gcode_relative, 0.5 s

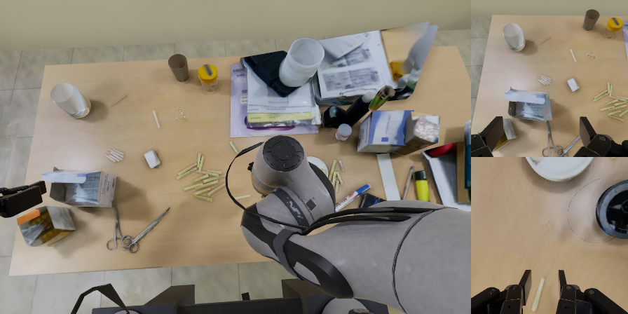R 379 -98 71, 1 0 -100, -92 -40 -1, 36. L 347 364 388, 49 -1 -87, 0 -100 1, 88. Camera 235 -11 839, 31 -2 -95, -6 -100 0

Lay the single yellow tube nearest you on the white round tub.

T1 G91 G1 X-7.9 Y36.7 Z-9.1 A-0.3 B0.2 C-8.7 S36.1
